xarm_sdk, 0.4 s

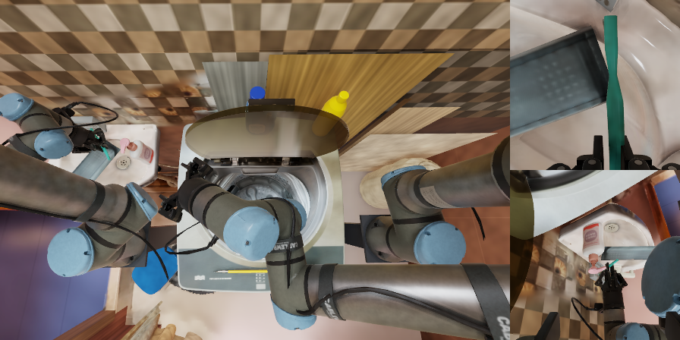R 170 211 252, 38 67 -64, -86 51 2, 88. L 369 627 -32, 1 -4 -100, 60 -80 4, 16. Camera 72 9 761, 24 -1 -97, -2 -100 1
right.set_servo_cartesian([169.7, 211.4, 251.8, 178.0, 50.4, -122.0])
right.set_gripper_position(850)
left.set_servo_cartesian([368.6, 627.0, -32.2, 178.0, 0.9, 37.1])
left.set_gripper_position(157)

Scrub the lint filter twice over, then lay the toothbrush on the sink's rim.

left.set_servo_cartesian([403.8, 609.2, -65.8, 167.3, -2.7, 61.6])
left.set_gripper_position(4)
